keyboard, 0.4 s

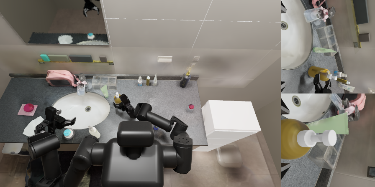R -154 1131 565, -55 47 69, 78 0 62, 84. L -434 937 365, 34 58 74, 91 1 -42, 107. Camera 1235, 2 87 48, 100 -2 0

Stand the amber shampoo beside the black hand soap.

R> a9 f10 w12 x1
